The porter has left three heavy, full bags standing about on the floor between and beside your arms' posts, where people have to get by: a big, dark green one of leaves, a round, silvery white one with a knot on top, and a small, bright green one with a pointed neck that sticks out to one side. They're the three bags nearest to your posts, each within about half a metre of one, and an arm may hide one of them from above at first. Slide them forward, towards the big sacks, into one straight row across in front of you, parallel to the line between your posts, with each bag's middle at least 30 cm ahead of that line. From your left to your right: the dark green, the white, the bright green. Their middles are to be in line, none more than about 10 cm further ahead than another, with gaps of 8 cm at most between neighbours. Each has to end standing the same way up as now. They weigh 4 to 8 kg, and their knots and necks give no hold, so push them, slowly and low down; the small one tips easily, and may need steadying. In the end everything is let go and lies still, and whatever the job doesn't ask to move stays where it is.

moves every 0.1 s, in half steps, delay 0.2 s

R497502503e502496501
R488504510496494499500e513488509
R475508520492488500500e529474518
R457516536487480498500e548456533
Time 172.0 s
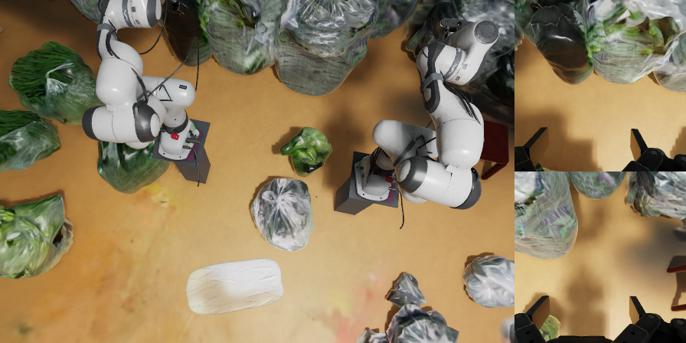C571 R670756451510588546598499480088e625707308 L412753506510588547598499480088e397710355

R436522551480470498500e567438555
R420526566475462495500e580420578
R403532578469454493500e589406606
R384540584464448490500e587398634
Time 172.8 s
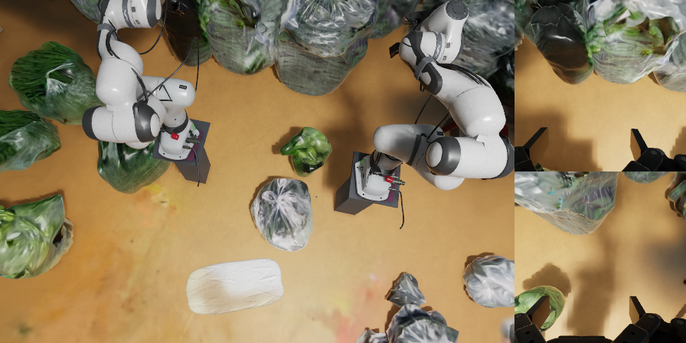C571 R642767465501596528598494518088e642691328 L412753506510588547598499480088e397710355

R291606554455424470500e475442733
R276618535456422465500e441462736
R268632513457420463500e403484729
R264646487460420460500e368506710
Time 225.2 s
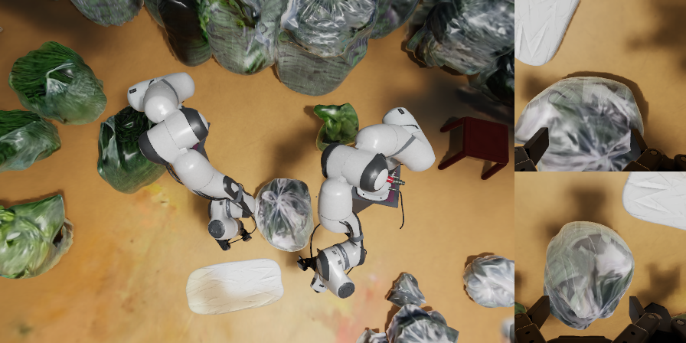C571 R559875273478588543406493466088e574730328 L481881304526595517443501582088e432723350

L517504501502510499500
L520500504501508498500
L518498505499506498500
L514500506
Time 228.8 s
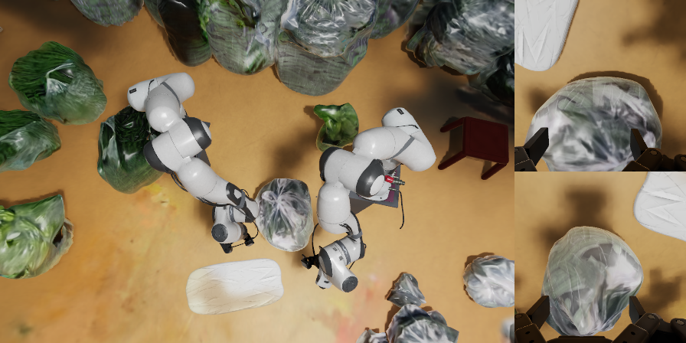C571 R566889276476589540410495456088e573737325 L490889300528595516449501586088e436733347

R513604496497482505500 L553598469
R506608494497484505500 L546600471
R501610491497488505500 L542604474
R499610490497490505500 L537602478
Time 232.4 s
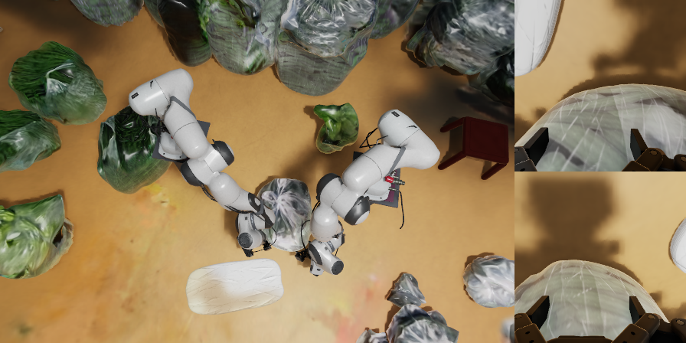C571 R563946287469589534418493444088e578782315 L512939300528595516451500587088e450788353

R500494500 L497498503
R500494500 L497498503
R501494502 L497498503
R502496501 L497498503
R503496503 L497498503
R503496503 L499498502
R504496505
R504498505
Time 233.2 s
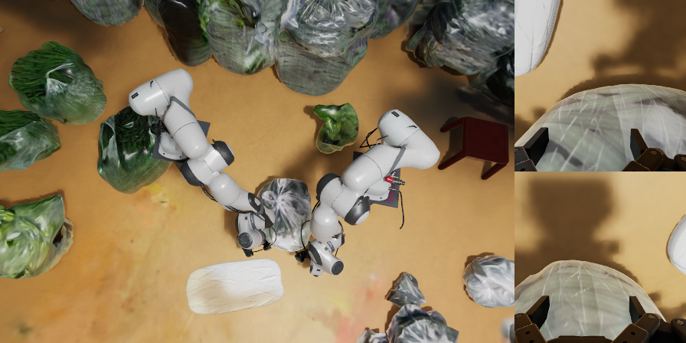C571 R563946286469589534418493444088e578781315 L511939300528595516451500587088e450788353

R504498505
R501498504
L500496500
hold
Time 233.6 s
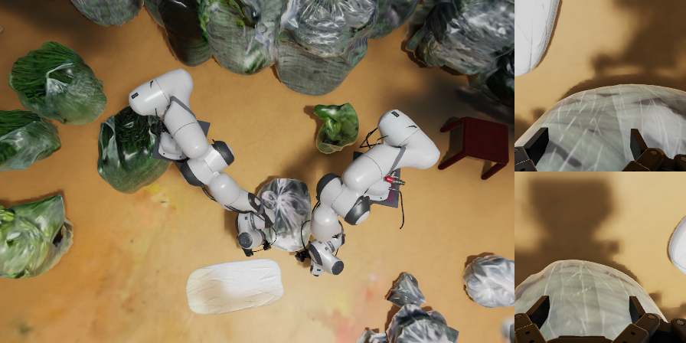C571 R563946287469589534418493444088e578781315 L511939300528595516451500587088e450788353

hold
hold
hold
hold
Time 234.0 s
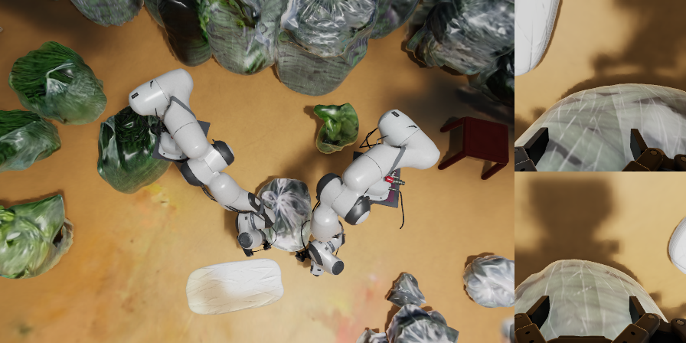C571 R563945287469589534418493444088e578781315 L511938300528595516450500587088e450788353

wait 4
R496500514502502499500 L509500508502502499500
R492498528504502501500 L517500520504500499500
R487498540507502502500 L524498530506500498500
R482496551511502503500 L530498537508498498500
R475494562512502505500 L533496540510498497500
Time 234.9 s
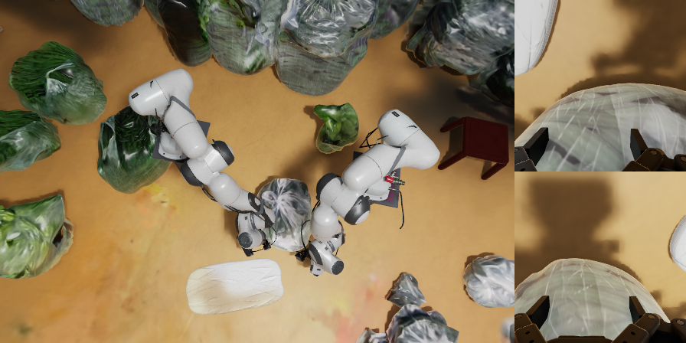C571 R563945288469589535417493444088e578781315 L512938302528594517451499587088e450788353

R469492570514502504500e499488496 L537496545511498496500
R465492584516502505500e499486496 L544496554513498496500
R460490596521502506500 L551494564515496495500
R461490604521502506500 L551494572515496495500
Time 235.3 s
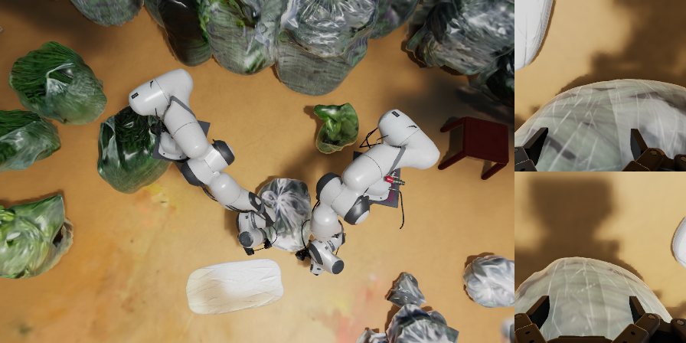C571 R564945288470589535417493445088e578780315 L512938302528594518450499587088e450787353

R461490612521502506500 L553494578513496496500
R464490620521502506500 L553496584513498496500
R464490628521502506500 L552496589513498496500
R465488636521502506500 L555498596513496496500
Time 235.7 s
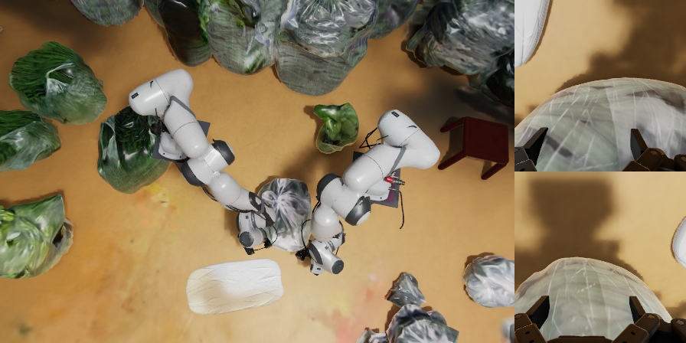C571 R564945288470589535417494445088e578780314 L512938303528594519450498587088e450787353

R467488644523502508500 L555498603513496496500
R464490643523502508500e492478502 L554500601513494496500
R461490640524504509500 L553502597513494496500
R461490638524504509500 L552502593515494495500
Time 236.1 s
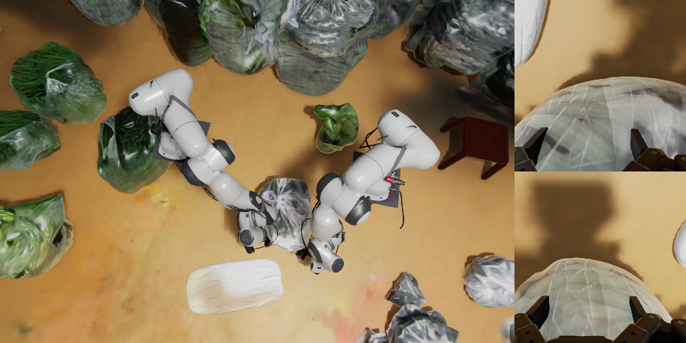C571 R564945289471589534418494444089e578779314 L513937305528594518451498587088e451785353

R458490643524506509500 L551504599515494495500
R457490641524506509500 L551504597515494495500
R457490641524506511500 L550506595515494495500
R457490639524506511500 L550506595515494495500
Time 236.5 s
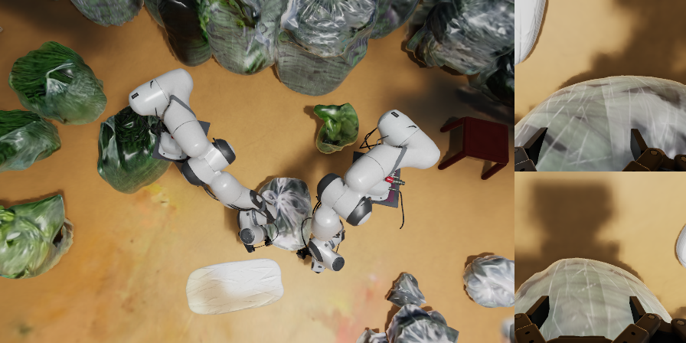C571 R565945290471590533418494443089e578778314 L513937306528595517451498587088e451784353

R455490639524506511500 L550506594515494495500e529498520
R454490637524506511500 L550506594515494495500e529500520
R454490637524508511500 L549508592515492495500
R454490637524508511500 L549508592515492495500
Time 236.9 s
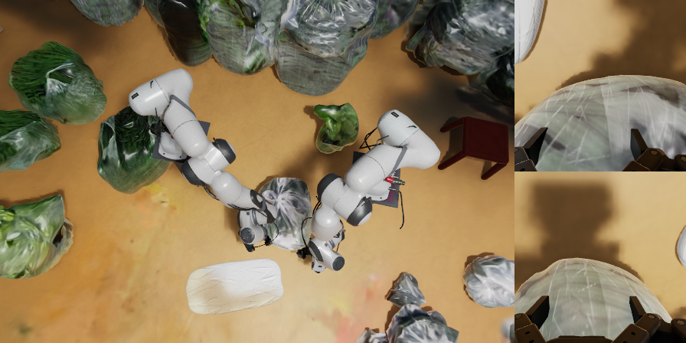C571 R565945290471590533418494443089e578778314 L513937306528594517452498588088e452783353

R454490637524508511500e496486499 L551508591515492495500
R454490637524508511500e498486499 L551508591515492495500
R454490637524508511500 L551508591515492495500
R454490637524508511500 L551508591515492495500
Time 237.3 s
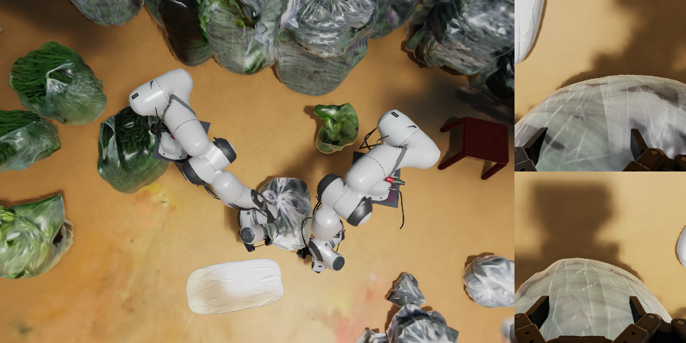C571 R565945290471590533418494443089e579778313 L513937306528595517452498588088e452783353

R454490637524508511500 L551508591515492495500
R454490637524508511500 L551508591515492495500
R500500500500500500500 L500500500500500500500
hold
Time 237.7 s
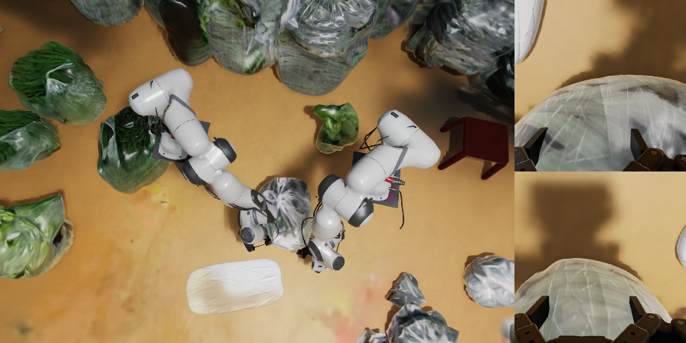C571 R565945290471590533418494443089e579778313 L513937306528595517452498588088e452783353

R500502500
hold
L503500503
L503500503
L503500503
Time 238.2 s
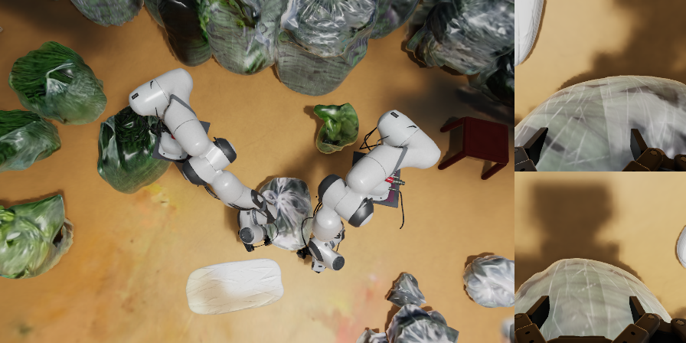C571 R565945290471590533418494443088e579778312 L513937306528595517453498588088e452783353

hold
hold
hold
hold
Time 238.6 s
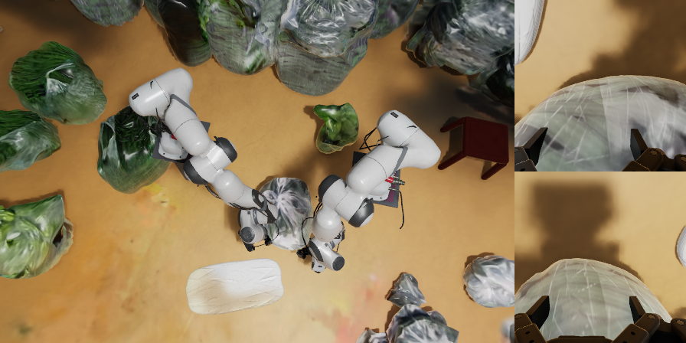C571 R565945290471590533418494443088e580778312 L513937306527595517452499588088e453783354

hold
hold
hold
hold
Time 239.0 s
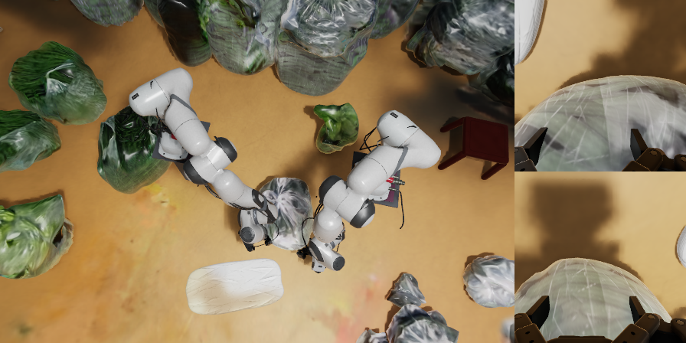C571 R565945290470590533418494443088e580778311 L513937306527595517452498588088e453783354

L494510494
L486520488
L487534485
L493548477
L500546481
L505538484
